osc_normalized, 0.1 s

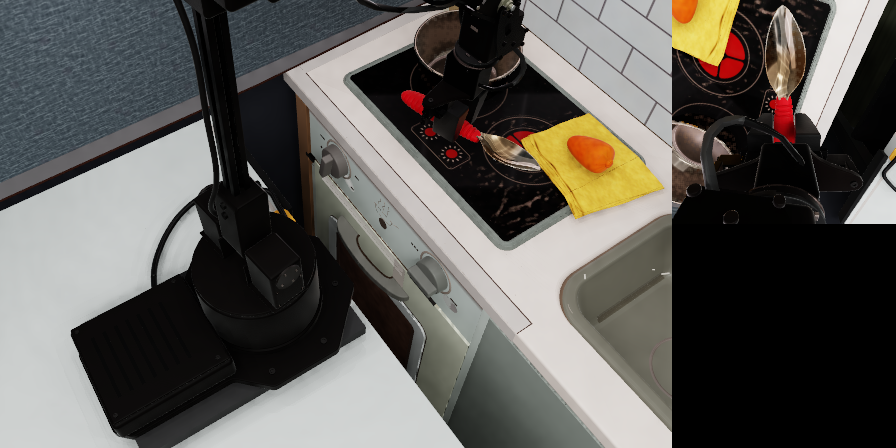R 247 48 65, 0 1 -100, -96 -29 -1, 17. Camera -103 -287 570, 30 48 -83, 84 -54 0

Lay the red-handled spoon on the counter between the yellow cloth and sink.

[0.015, -0.055, -0.007, -0.001, -0.001, 0.104, 0.87]
